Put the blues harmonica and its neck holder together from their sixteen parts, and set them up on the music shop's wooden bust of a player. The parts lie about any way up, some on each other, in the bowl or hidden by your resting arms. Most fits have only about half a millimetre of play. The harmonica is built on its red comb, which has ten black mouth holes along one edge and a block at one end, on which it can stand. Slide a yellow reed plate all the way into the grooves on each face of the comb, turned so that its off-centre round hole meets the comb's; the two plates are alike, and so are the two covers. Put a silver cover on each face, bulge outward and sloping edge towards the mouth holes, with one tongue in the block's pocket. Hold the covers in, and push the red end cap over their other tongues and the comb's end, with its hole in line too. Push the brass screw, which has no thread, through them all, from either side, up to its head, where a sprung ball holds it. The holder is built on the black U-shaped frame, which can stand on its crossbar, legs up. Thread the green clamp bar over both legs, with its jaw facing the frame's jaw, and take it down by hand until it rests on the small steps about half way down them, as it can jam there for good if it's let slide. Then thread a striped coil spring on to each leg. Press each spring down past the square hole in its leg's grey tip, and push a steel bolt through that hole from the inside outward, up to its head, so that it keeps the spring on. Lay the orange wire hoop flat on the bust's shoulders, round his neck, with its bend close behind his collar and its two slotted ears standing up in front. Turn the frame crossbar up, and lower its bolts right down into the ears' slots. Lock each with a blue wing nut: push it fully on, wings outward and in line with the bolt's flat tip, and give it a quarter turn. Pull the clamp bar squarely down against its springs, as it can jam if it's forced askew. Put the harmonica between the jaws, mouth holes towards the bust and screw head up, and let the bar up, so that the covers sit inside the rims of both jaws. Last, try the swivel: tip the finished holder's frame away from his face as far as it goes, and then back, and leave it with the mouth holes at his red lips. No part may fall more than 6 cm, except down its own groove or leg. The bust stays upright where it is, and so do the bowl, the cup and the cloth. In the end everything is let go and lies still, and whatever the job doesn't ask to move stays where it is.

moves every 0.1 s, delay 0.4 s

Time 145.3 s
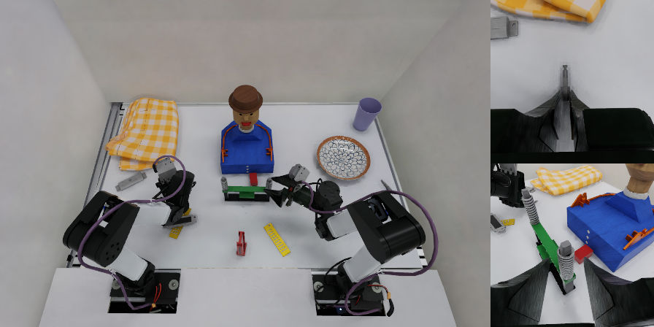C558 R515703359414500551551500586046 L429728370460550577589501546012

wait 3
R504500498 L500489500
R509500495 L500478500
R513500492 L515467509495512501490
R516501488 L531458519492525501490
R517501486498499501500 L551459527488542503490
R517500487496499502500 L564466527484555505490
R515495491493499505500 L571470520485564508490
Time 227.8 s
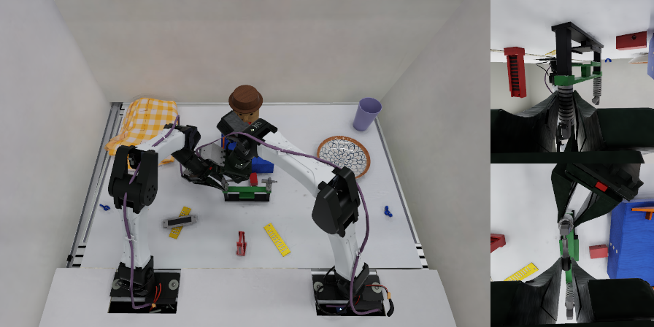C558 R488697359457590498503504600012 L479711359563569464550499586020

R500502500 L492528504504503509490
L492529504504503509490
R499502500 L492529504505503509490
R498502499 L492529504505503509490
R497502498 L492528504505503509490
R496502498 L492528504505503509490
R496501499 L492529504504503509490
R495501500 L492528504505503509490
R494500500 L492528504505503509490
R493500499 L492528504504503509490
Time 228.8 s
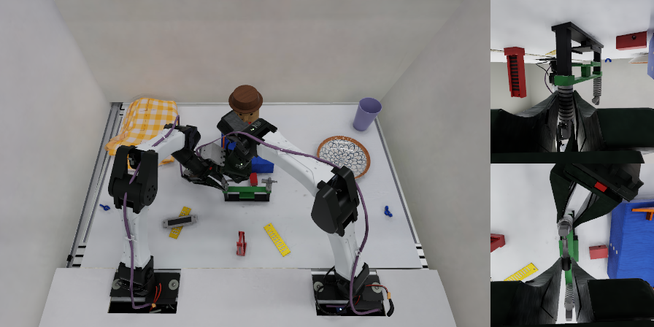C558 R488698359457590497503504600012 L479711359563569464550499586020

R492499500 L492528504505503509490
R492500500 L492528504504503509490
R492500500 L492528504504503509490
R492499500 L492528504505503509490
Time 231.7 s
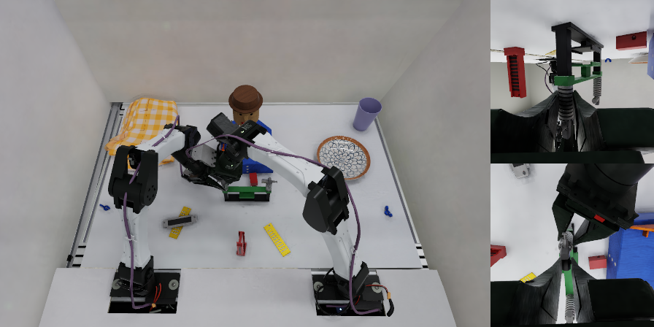C558 R481698359456590498503503600012 L479711359563569464550499587020

R490497499 L492528503504503509490
R491497499 L493528503505503509490
R491497500 L493528504505503509490
R491497499500499503490 L493528503505503509490
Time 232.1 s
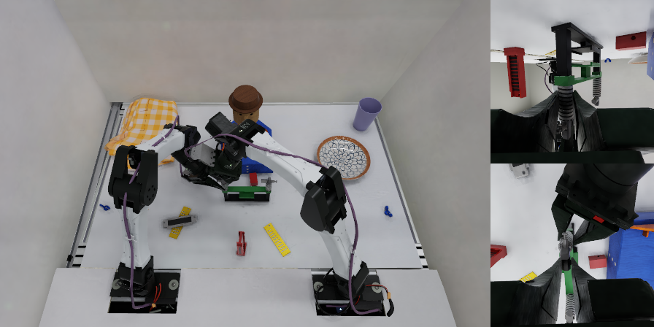C558 R481698359458591498503504600011 L479711359563569464550499587020

R491497500500499503490 L493528504505503509490
R491497500500499503490 L493528504505503509490
R491497499500499503490 L493528504505503509490
R491497500500499503490 L493528504505503509490
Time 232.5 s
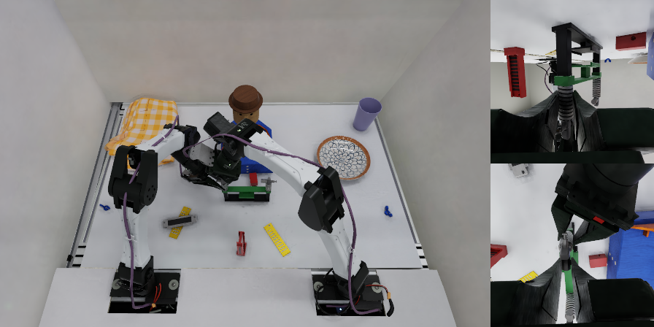C558 R481698359459591498504504600011 L478711359563569464550499587020

R492497500501499504490 L493528503505503509490
R492497500501499504490 L493528504505503509490
R494497501501499504490 L493530504505503509490
R496497502501500504490 L493531503505503509490
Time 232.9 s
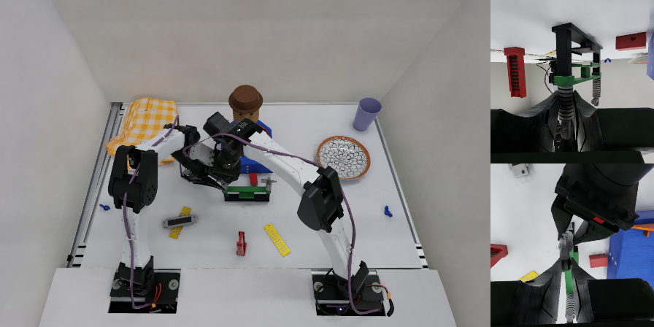C558 R481698359459591497504505600011 L478711359563569464550499587020

R496497502501500504490 L493533503505503509490
R496497502501500504490 L493534504505503509490
R495497501501499504490 L493535504505503509490
R494497499501499504490 L493536503505504509490
R493497499501499503490 L493535503505504509490
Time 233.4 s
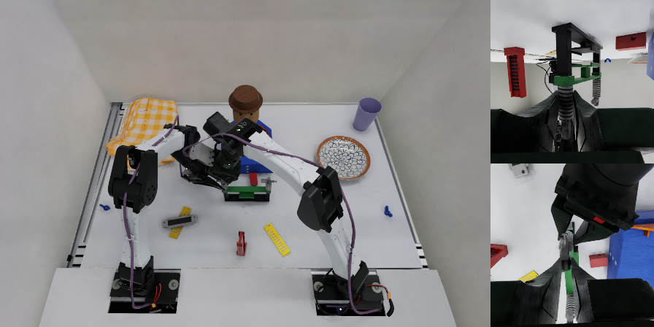C558 R480698359459591497504505600011 L478711359563569464550499587020

R492497500501499503490 L493535503505504509490
R492497500501499503490 L493535504505504509490
R491497500501499503490 L493535504505504509490
R490497500501499503490 L493535504505504509490
R490497500501499503490 L493535504505504510490
R490496500501499503490 L493535503505504510490
R490496500501499503490 L493535503505504510490
R490496500501499503490 L493535503505504509490
R490496500501499504490 L493535504505504509490
R490496500501499504490 L493535504505504509490
R490497500501499504490 L493535503505504510490
R490497500501498504490 L493535503505504510490
R490496500501498504490 L493535503505504510490
R493497501501498504490 L493535503505504510490
R496498502502498505490 L493535504505504510490
R496498502502498505490 L493535504505504510490
R497498502502498507490 L493535503505504510490
R498498502502497507490 L493535503505504510490
R498498502502497508490 L493535503505504510490
R500498502502497506490 L493535504505504510490
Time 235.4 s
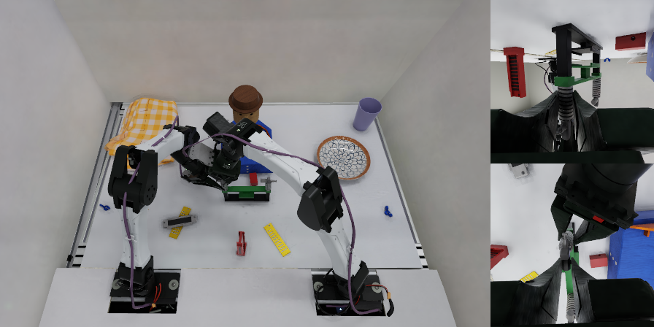C558 R480698359459591498505504600012 L478712359564569465549499587020

R498498501501497506490 L493535504505504510490
R496498500500496504490 L493535504505504510490
R494498500500497504490 L493535504505504510490
R493498500500497504490 L493535504505504510490
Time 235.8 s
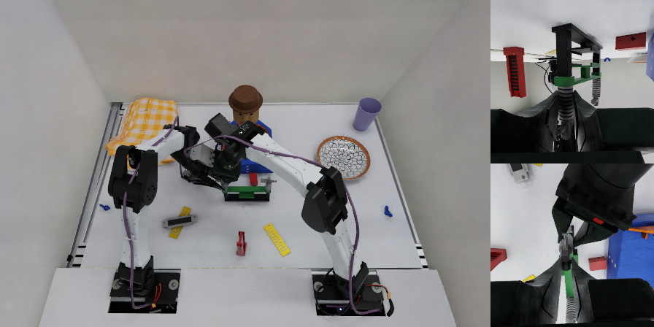C558 R480699359456590499504503600012 L478712359564568464549499587020

R492498500500497504490 L493535504505504510490
R490498500500497504490 L493535504505504510490
R489498500500497504490 L493535504505504510490
R488498500500497504490 L493535504505504510490
R488497500500497504490 L493535504505504510490
R489497500500497504490 L493535504505504510490
R489498500500497504490 L493535504505504510490
R489498500500496504490 L493535504505504510490
R489498500500496504490 L493535504505504510490
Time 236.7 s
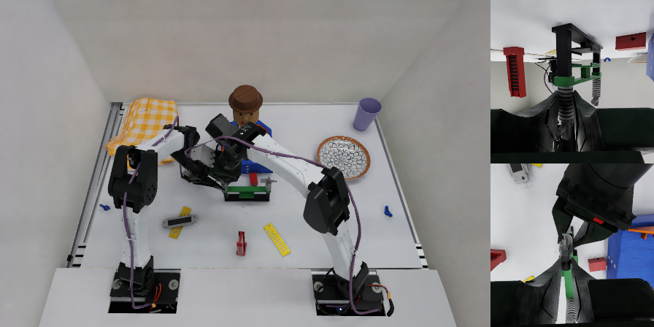C558 R480699359455589500504502600012 L478712359564568464549499587020

R489498500500497504490 L493535504505504510490
R489497500500497504490 L493535504505504510490
R489498500500497504490 L493535504505504510490
R493498500500498502529 L493530504505503508529
R497498500500500500529 L493525504504502507529
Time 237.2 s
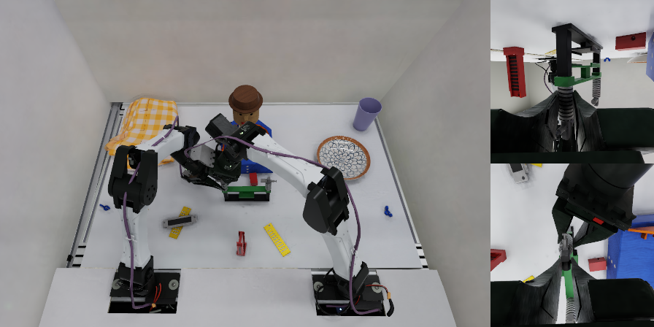C558 R480699359455589500504502600012 L478712359564568465549499587020

R497499500500500500526 L494520503503502506527
R507504498498501496500 L496503501501500503500
R514508498497502494500 L497493501501500501500
R515508498496502494500 L498489501501500500500
R516508498496501493500 L498487500500499499500
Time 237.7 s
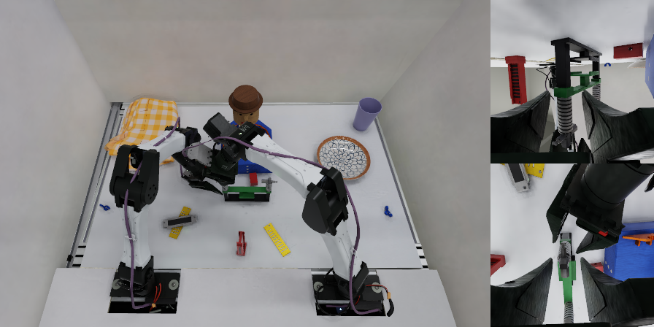C558 R476697360451587501502500600038 L478716360561571465550499586047

R517509497496501493500 L499484501
R516509497496501493500 L500481501500499498500
R515508497496501494500 L500479501500499497500
R513507498497501495500 L500479503501498497500
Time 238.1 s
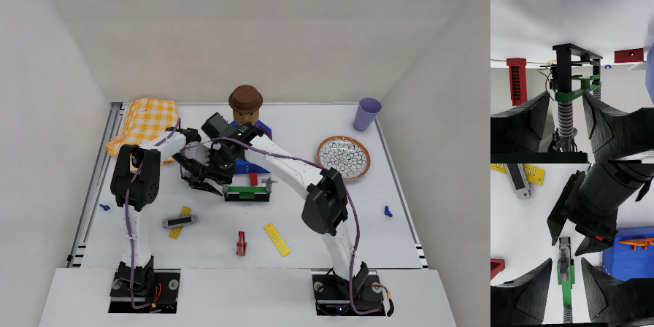C558 R474696360449586502502498600039 L478717360561571465551500586048

R509505499498501496500 L500480504502499497500
R506503501 L500482505504499498500
R503502501 L500483505504499498500
R501501502 L500483506504499499500
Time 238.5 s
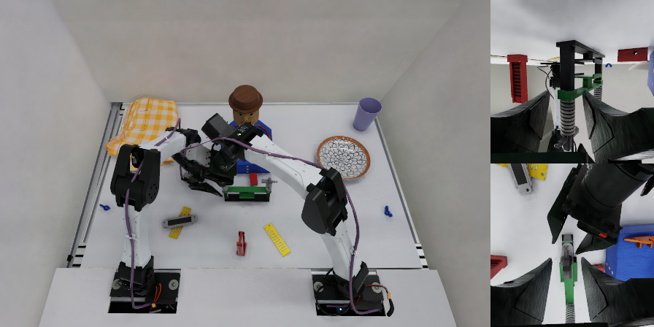C558 R476697359452588500502501600039 L478716359561570463550502586048

R500499502 L500483506504499499500
R500499502 L500484505504500499500
R500499502 L500487504504500499500
R499499502 L499492502
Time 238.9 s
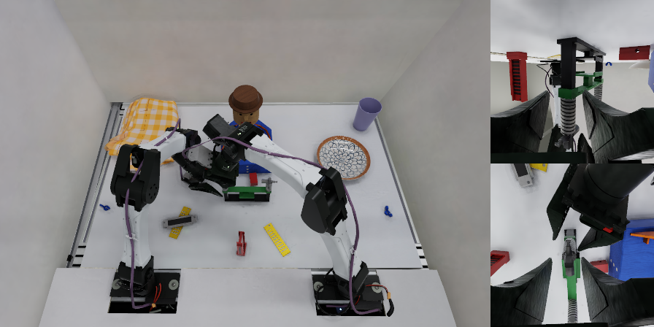C558 R478698358454589498503503600039 L478715358562569462550503587048

R499499501
R499499501 L499502500
L499503501
L499503501
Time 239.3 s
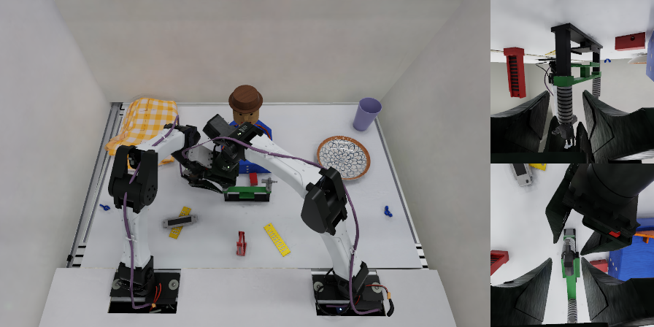C558 R478698358455589499503503600039 L479711360563569465550499587048

L499503501
L499503501
L500503500
L500503500
L500503500
L500503500
L500503500
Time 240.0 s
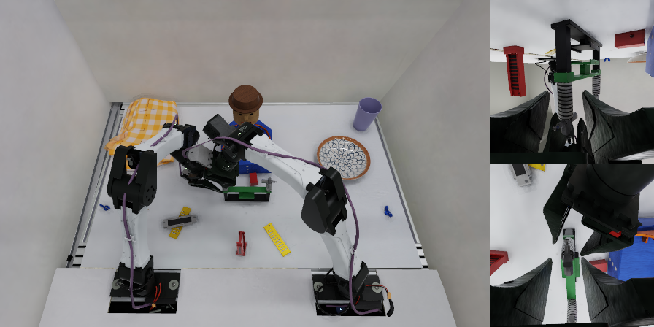C558 R478698358455589499503503600039 L478710360563569465549499587048

L500502500
L500502500
L500502500
L500502500
L500502500
L500502500
R507490500500500500508 L500502500500500500536
R513479501500500500508 L500502500500500500536
R533486502500500492506 L500502500500500500526
R549492501501499485500 L500502500
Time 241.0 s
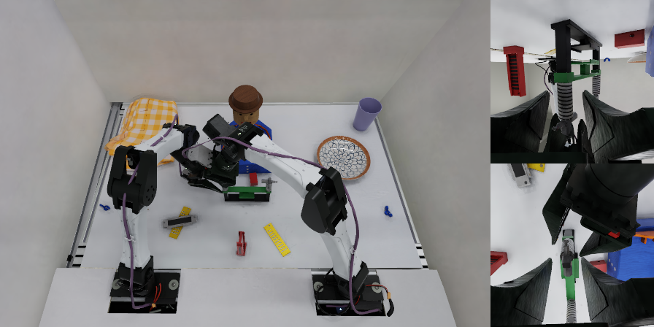C558 R478698359454589500503502600039 L478710360563569465549499587048

R553509499502498482500 L492493504
R551522496502497482500 L484483508
R537519494501497487500 L469467517499499499500
R520508498502497492500 L458454521498497499500
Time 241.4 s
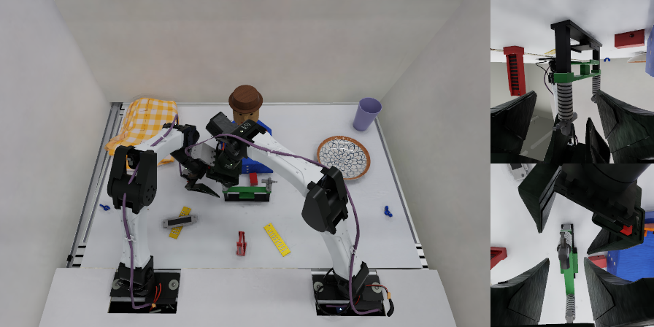C558 R482698360458591499505503600047 L478711360563569465550498587084

R506496503504498498500 L451455528498484489500
R502492502504498500500 L451462531497471478500
R501492501503498501500 L452468528497465470500
R501492499 L455465529501464466500
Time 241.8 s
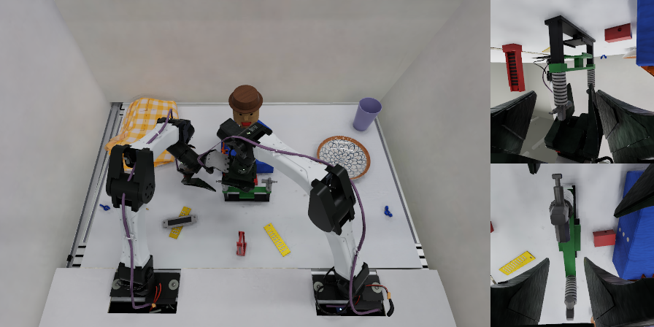C558 R496705358473596497505504600047 L474705366565569469548495588084

R502493499 L475464522505475474500
R502495498 L492465514507486483500
R501498499 L505472505506495491500
L509478499503498494500
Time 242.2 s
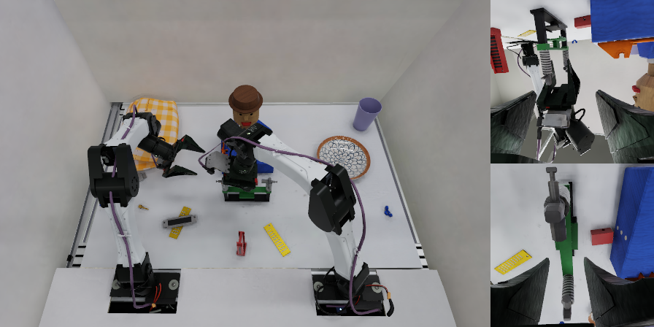C558 R496705359474597499504502600047 L456699377582556487520492598084

R500503499 L508482496502499496500
R500503500 L507484495501499497500
R500502500 L506486495
R500502500 L504491497
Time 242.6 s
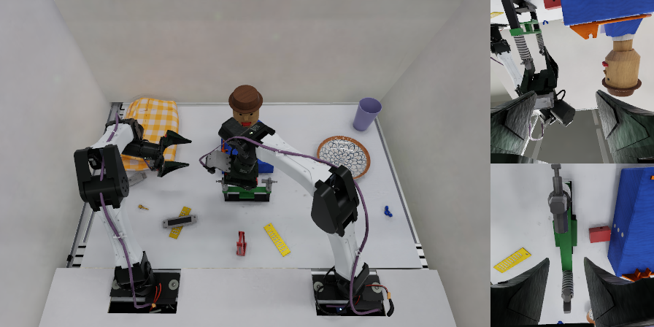C558 R497703359473596500502501600047 L450695382590543504502487599084

R500502500 L501498499
R500502500 L499503500
R500502500 L499504500
R500502500 L499504500
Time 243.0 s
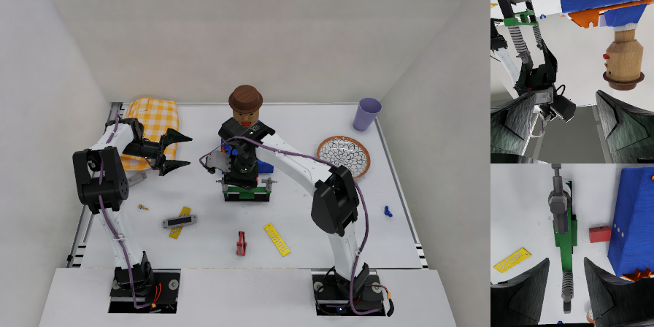C558 R497703359473596500502501600047 L451690382591540505501485599084

L499504500
R500502500 L499504500
L499503500
L499503500
L499503500
L499503500
L499503500
L500503500
L500503500
L500503500
L500503500
L500503500
L500502500
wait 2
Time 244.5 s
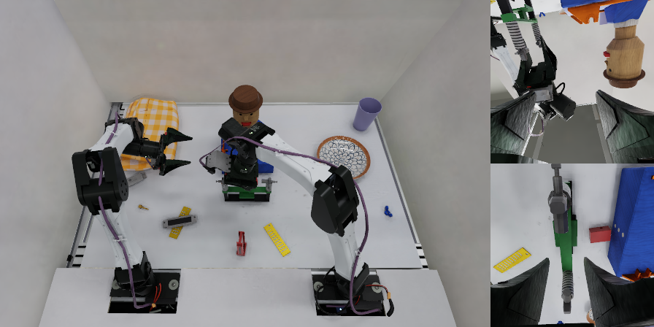C558 R497703359473596500502501600047 L452689381592540505501485599084

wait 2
R498502498500500499500
R496505496500499499500
R495507497
R496509497
R495510497
R495511497
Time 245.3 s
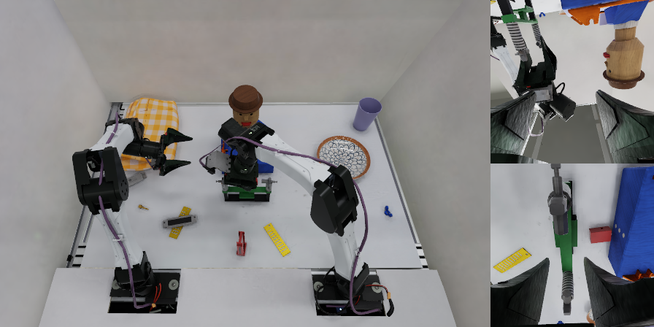C558 R497704359474596500502501600047 L452690381592540505501486599084

R494512497
R494512497
R494513497
R494513497
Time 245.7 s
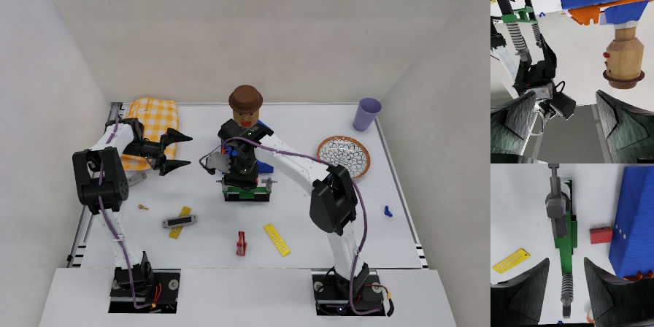C558 R497705359474597499503501600047 L452690381592540505501486599084

R494513497
R494513497
R494513497
R494513497
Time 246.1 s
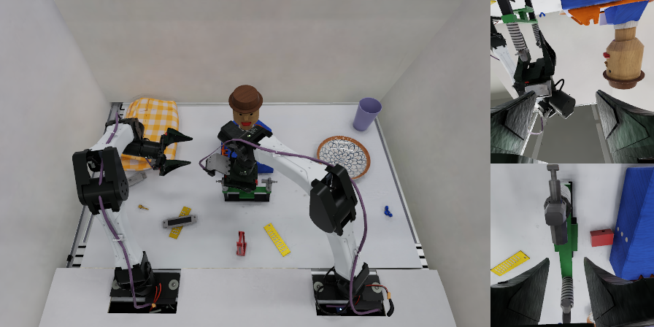C558 R497707359475597499502501600047 L452690381592540505501486599084

R494513497
R494513497
R494511497
R494508497
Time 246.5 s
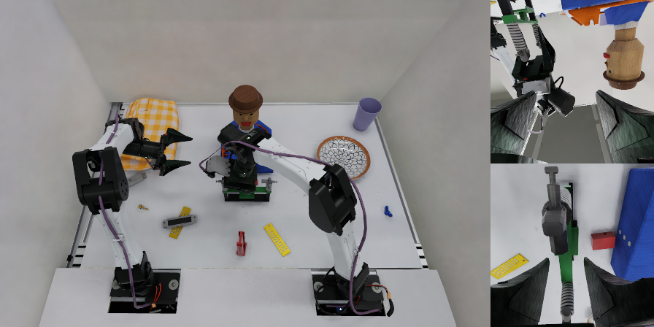C558 R496710359475597499502501600047 L452690381592540505501486599084

R495506497
R496505496
R496505496
R496505496
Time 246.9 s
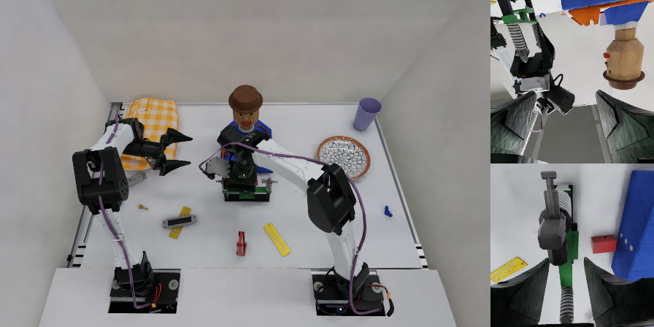C558 R496712359475597499502501600047 L452690381592540505501486599084

R497504496
R498502498
hold
hold
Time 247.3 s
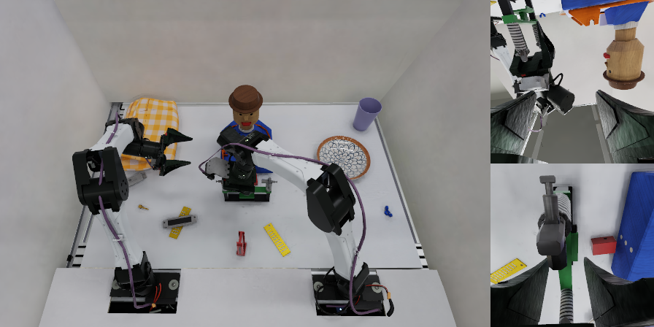C558 R495713359474597499502501600047 L452690381592540505501486599084

hold
hold
hold
R501499500500500500460
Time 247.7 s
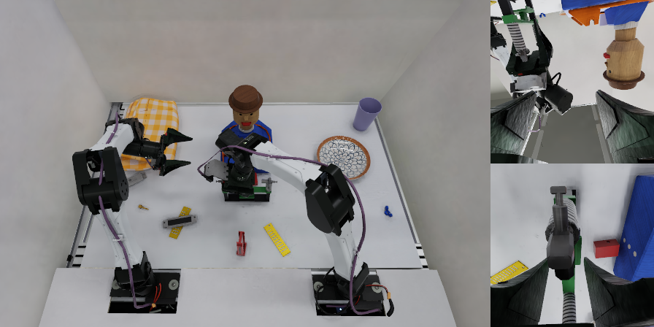C558 R494714358474597499501501600047 L452690381592540505501486599084

R501499500500500500460
R501499500500500500465
R501499500499500499481
R501499499499500499480
R501499500500500500480
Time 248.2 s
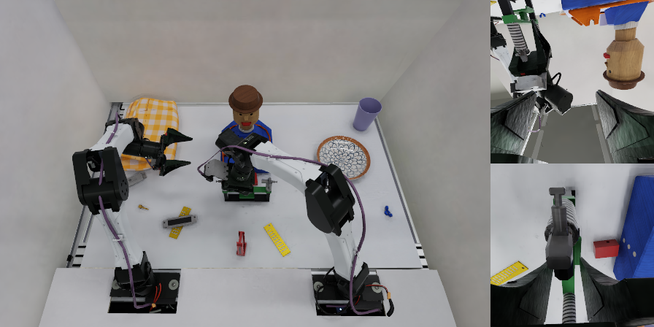C558 R494714359474597500502501600027 L452690381592540505501486599084

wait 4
R501494500
R501488499
R501483500
R501477500
R498473502
R495470504
R495470504502500502490
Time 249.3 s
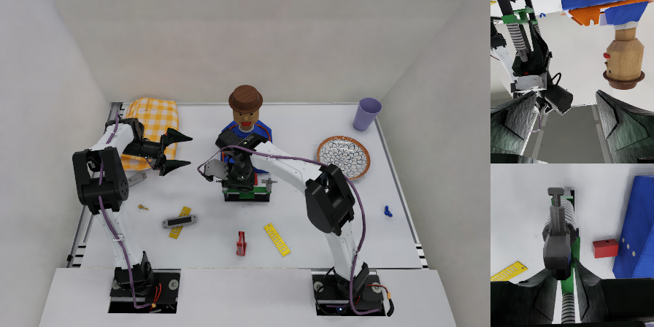C558 R495713358475597499502501600020 L452690381592540505501486599084

R496472503
R497478502
R498485502
R498489501
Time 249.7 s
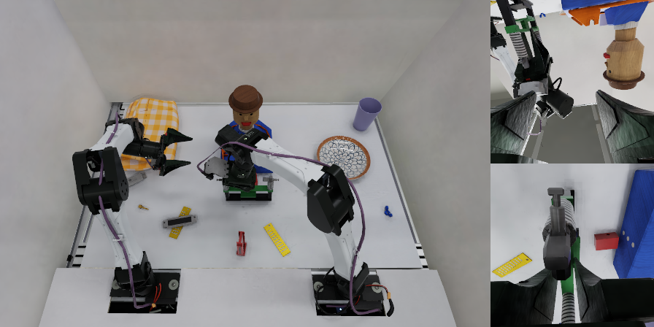C558 R496708358476597498502502600020 L452690381592540505501486599084

R496490503
R495490504502500503490
R494490504503500503490
R494490504503500503490
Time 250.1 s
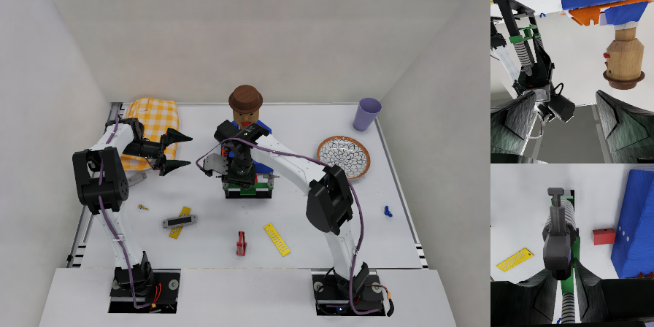C558 R496705358477597497502503600020 L452690381592540505501486599084

R496492503502500502490
R497494502
R498497501
hold
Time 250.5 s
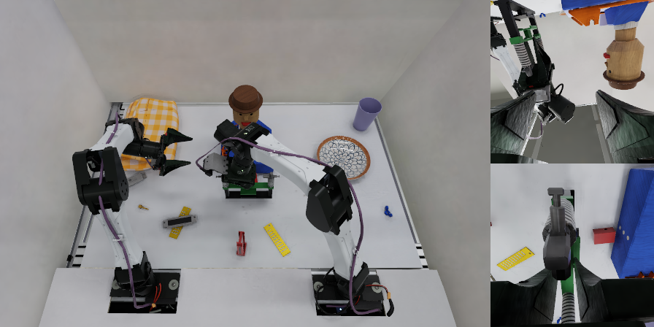C558 R496704358477597498502503600020 L452690381592540505501486599084

hold
hold
R494492490506488503490
R487485482512477506490
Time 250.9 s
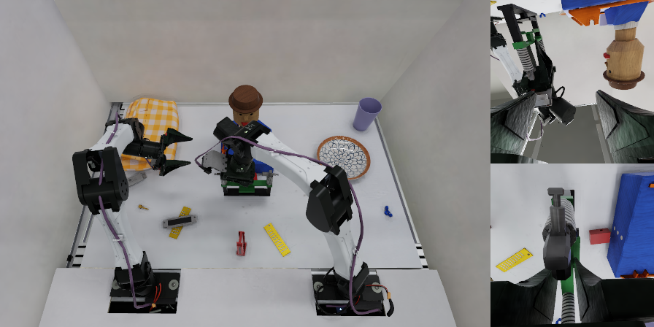C558 R495702359475597499502501600020 L452690381592540505501486599084

R480475470519463509490 L509497482500505500500
R475462462525453513490 L519493465500510501500
R473452462531448517490 L527489442500516501500
R473451464534447519490 L533482425502520501500
R476455465535447519490 L530474417504522500500
R476460465537448518490 L525472414505522499500
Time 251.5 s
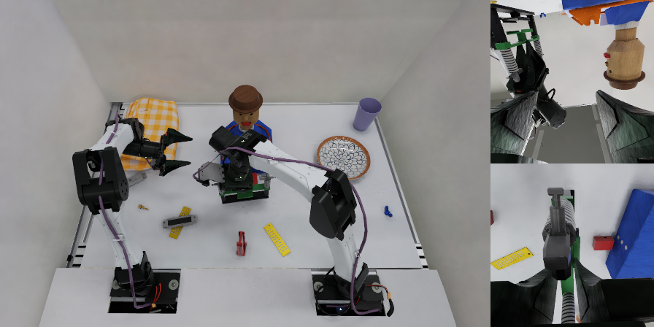C558 R492702351474597500482496598020 L452690380592540504502486599084

R478465468536452517490 L519476417504521498500
R479467470535456517490 L516480419503521498500
R481473485526470515490 L518488437502516499500
R483479499519482513490 L521495453502511499500
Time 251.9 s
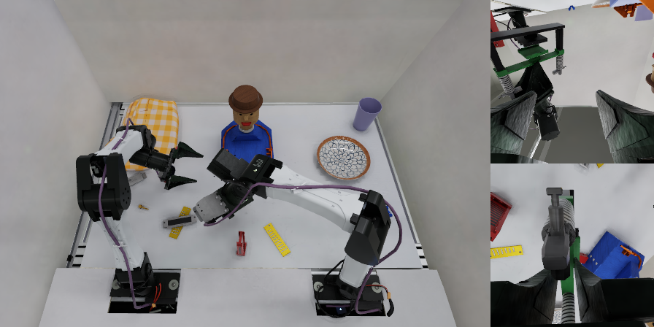C558 R486690335459591506439468573020 L461688361591540486520488597084

R485484509512492510490 L516499473502506499500
R487490510509496508490 L508500487
R490491509507498507490 L503498498
R490492509507498507490 L501497499
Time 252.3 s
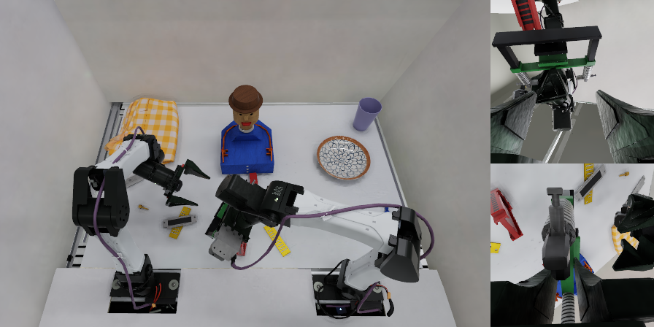C558 R484684324448585507421449534020 L467683340587538470538486592084

R491491508506499507490 L501497499
R492490506504500507490 L501497498
R493488505503500506490 L501496498
R494490503502500505490 L501496499
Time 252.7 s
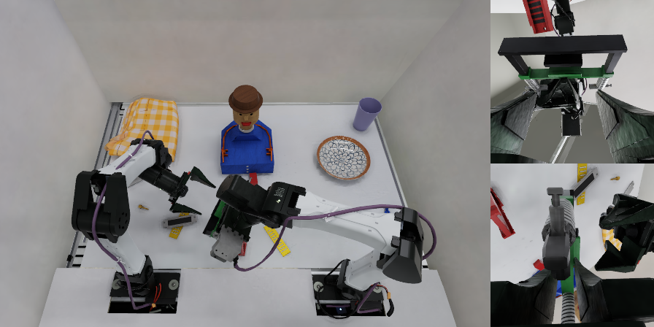C558 R483683324446583509421446528020 L470684335586539466543485589084

R496494502501500503490 L501496500
R498498500 L501498501
hold
hold
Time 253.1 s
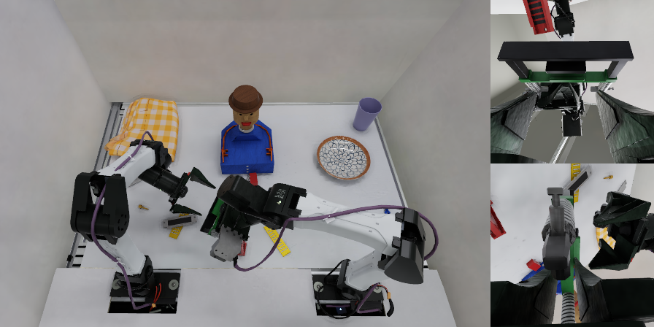C558 R481681325442581511423441524020 L470683334586539466542484589084

hold
hold
hold
L502502499
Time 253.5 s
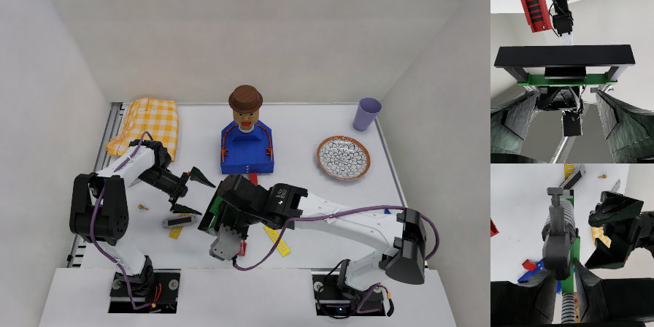C558 R480680326440579512424439524020 L470683334586538467541484590084

L505503498500499501500
L506503497
L508502497
L508502498
L509503499
L508503499
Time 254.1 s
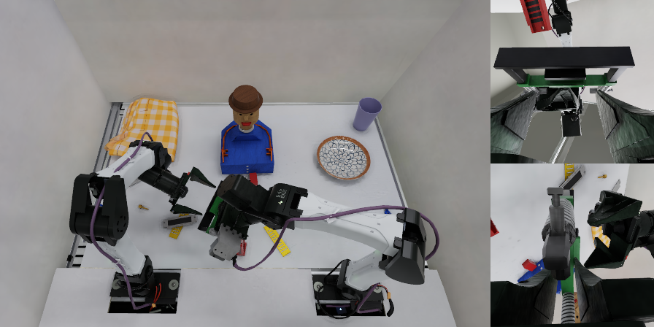C558 R480680326440579512424439524020 L470683334587538468540484590084

L508503499
L508502499
L508502499
L509502499
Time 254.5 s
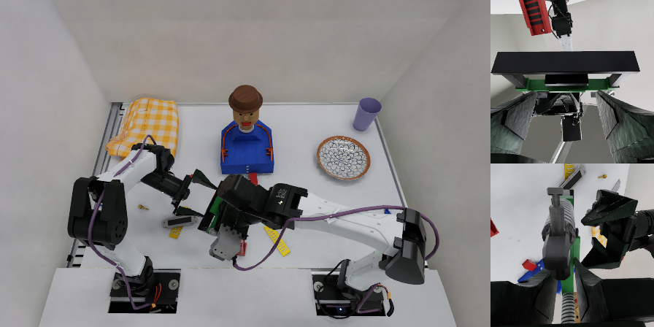C558 R480680326440579512424439524020 L472684333586539468540485590084

L509502499
L509502499
L508502499
L506501500
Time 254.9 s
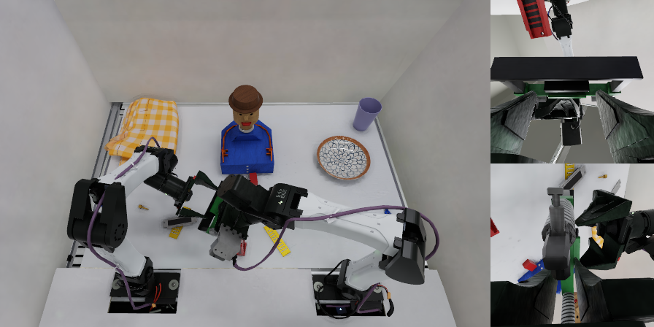C558 R480680326440579512424439524020 L474685332586539468540485590084

L504500501
L503499502
L502499501
L502499500
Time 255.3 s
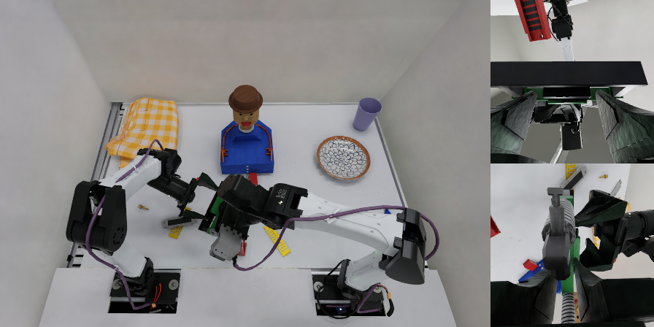C558 R480680326441580512424440524020 L477686331586539468540485590084

L502499500
hold
hold
hold
